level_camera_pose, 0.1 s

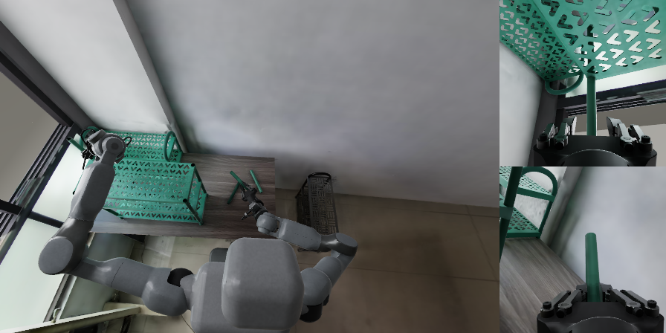R -18 1131 513, -42 35 84, 71 -44 55, 18. L -679 806 519, -71 62 34, -44 0 -90, 46. Camera 1383, 2 88 48, 100 -2 0
R495783378458535584571456555018 L330702380429562534456500410046

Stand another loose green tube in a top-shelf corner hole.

R490767381446523581553435554000
